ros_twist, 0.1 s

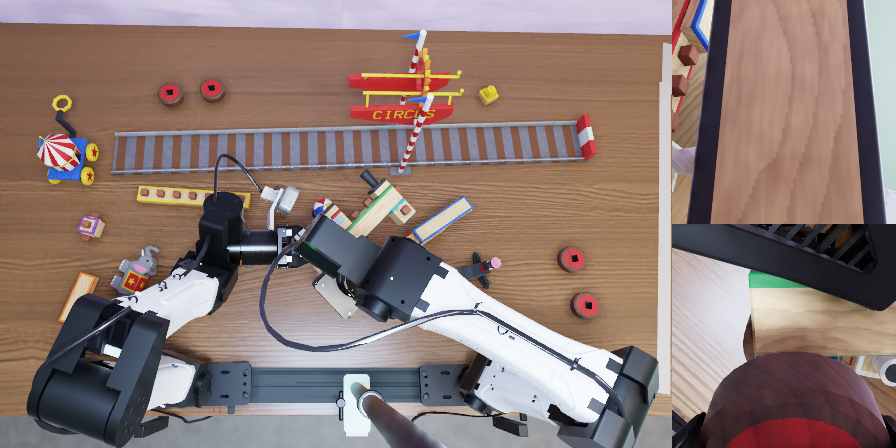R 167 -6 188, 18 19 -96, 71 -70 0, 51. L 223 16 148, 6 -98 -18, -18 -19 97, 31. Camera 40 21 912, 28 -2 -96, 0 -100 2

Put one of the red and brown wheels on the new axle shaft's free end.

right_twist: {linear: {x: -0.003, y: -0.004, z: -0.002}, angular: {x: 0.00, y: 0.00, z: 0.00}}
right_gripper: {position: 0.009}
left_twist: {linear: {x: 0.000, y: 0.000, z: 0.000}, angular: {x: 0.00, y: 0.00, z: 0.00}}
left_gripper: {position: 0.000}
